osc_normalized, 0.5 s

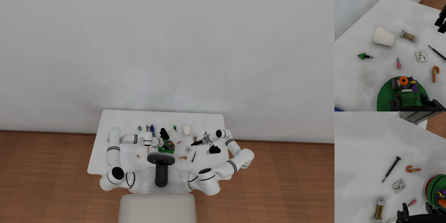R 327 -252 143, 9 41 -91, -27 89 37, 43. L 326 -34 125, 22 -39 -89, -87 -49 0, 44. Camera -149 -22 1473, 50 0 -86, 1 -100 1

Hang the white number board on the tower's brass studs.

[0.003, 0.065, -0.218, -0.245, -0.024, 0.193, -0.86, -0.044, 0.347, 0.094, -0.044, 0.087, 0.097, -0.44]
